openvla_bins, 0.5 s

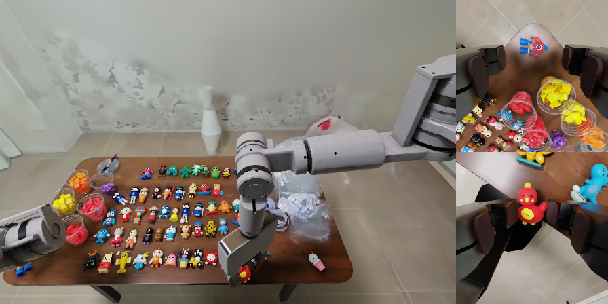R 52 387 693, 1 73 68, 84 -38 40, 50. L -699 290 673, -7 78 62, -70 -48 53, 100. Base. Camera 801, -1 -73 -68

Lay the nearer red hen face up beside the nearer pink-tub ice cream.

129 121 121 128 130 130 125 128 128 128 128 128 128 250 128 128 128
